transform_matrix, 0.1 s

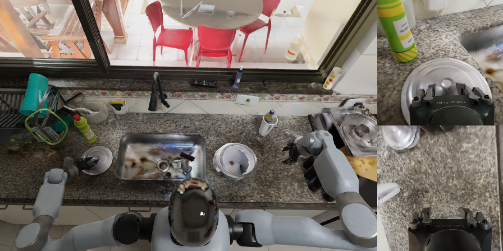R 380 -485 407, 24 10 -96, -96 17 -23, 60. L 451 583 189, 70 -25 -67, -34 -94 0, 43. Camera -157 19 1479, 56 -1 -83, 1 -100 2
right matrix: -0.141 -0.960 0.244 0.380 -0.981 0.169 0.097 -0.485 -0.134 -0.226 -0.965 0.407; gripper: 0.060
left matrix: 0.627 -0.345 0.699 0.451 -0.233 -0.939 -0.254 0.583 0.743 -0.003 -0.669 0.189; gripper: 0.043

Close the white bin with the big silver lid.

right matrix: -0.141 -0.959 0.245 0.380 -0.981 0.169 0.098 -0.485 -0.135 -0.226 -0.965 0.407; gripper: 0.061
left matrix: 0.624 -0.344 0.701 0.451 -0.233 -0.939 -0.254 0.583 0.746 -0.005 -0.666 0.190; gripper: 0.038
